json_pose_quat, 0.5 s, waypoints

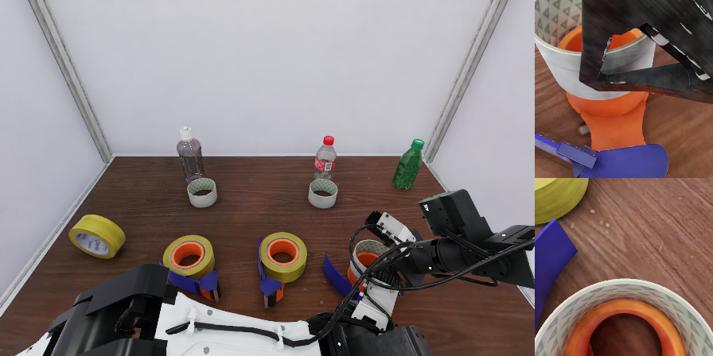R 257 -227 68, 41 50 -76, 77 -63 0, 78. L 163 -180 48, 73 -40 -55, -50 -87 -3, 37. Camera -80 6 575, 77 0 -63, 0 -100 0
{"right": {"position": [0.257, -0.227, 0.068], "rotation": [0.148, -0.849, -0.403, -0.309], "gripper": 0.078}, "left": {"position": [0.163, -0.180, 0.048], "rotation": [0.111, 0.848, -0.232, 0.463], "gripper": 0.037}}

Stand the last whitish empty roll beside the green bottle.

{"right": {"position": [0.256, -0.228, 0.088], "rotation": [0.147, -0.849, -0.400, -0.312], "gripper": 0.072}, "left": {"position": [0.162, -0.180, 0.048], "rotation": [0.114, 0.849, -0.230, 0.461], "gripper": 0.024}}
